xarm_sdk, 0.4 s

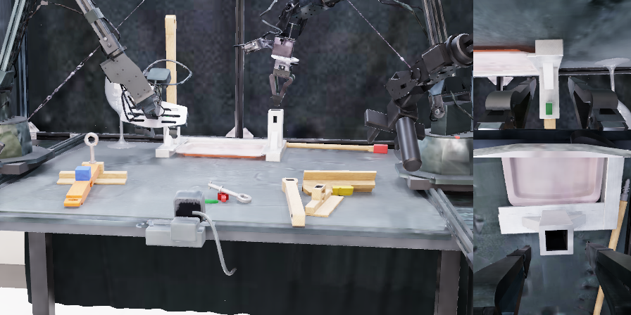R 292 -107 137, 0 20 -98, 100 -3 0, 50. L 226 163 56, 86 -1 -51, 3 100 2, 44. Camera -1398 -212 321, 97 12 -19, 12 -99 1
right.set_servo_cartesian([291.7, -107.0, 136.6, -179.9, -11.8, 88.4])
right.set_gripper_position(818)
left.set_servo_cartesian([225.9, 162.6, 56.5, 177.5, 59.5, 176.4])
left.set_gripper_position(707)

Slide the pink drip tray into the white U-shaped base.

right.set_servo_cartesian([292.9, -104.9, 113.7, -179.8, -11.7, 88.5])
right.set_gripper_position(828)
left.set_servo_cartesian([241.0, 160.3, 48.7, 177.8, 59.5, 176.5])
left.set_gripper_position(701)
